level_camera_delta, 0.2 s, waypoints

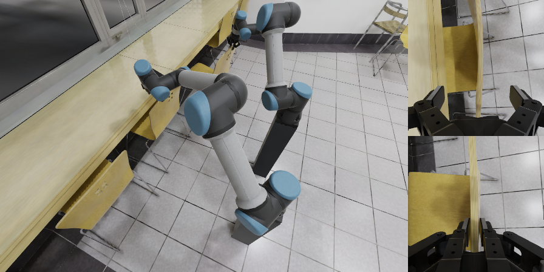R 240 797 1552, -10 95 28, 85 23 -47, 15. L -286 736 852, -4 92 38, 85 23 -47, 85. Camera 887, 0 80 60, 100 0 0

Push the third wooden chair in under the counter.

R486501510500498501501 L500500500500500500499
